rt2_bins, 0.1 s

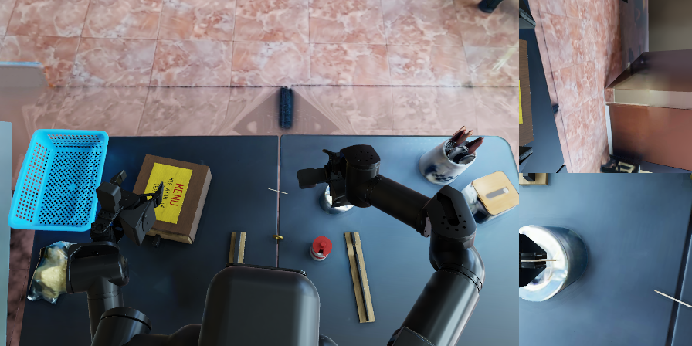R 506 -206 90, 2 -1 -100, 97 22 2, 1. L 458 341 227, 93 -22 -28, -23 -97 0, 105. Camera 40 -1 1257, 40 2 -92, 8 -100 1

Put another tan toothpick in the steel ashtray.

0 129 123 127 128 128 125 255 128 128 128 128 128 128 0
